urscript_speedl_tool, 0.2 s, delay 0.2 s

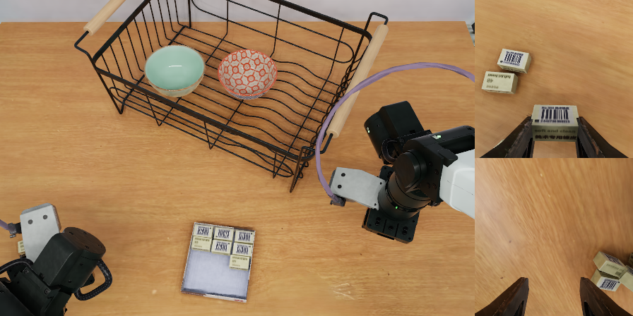R 233 648 252, 5 99 10, 36 -11 93, 40. L -283 665 204, -26 73 63, 93 2 36, 31. Camera 721, 0 87 49, 100 0 0

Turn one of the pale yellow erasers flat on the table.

speedl(in_tool([-0.041, 0.200, 0.036, 0.05, 0.00, 0.05]), a=5) # right
rq_move(144) # right
speedl(in_tool([-0.033, -0.001, 0.034, 0.00, 0.00, -0.03]), a=5) # left
rq_move(189) # left
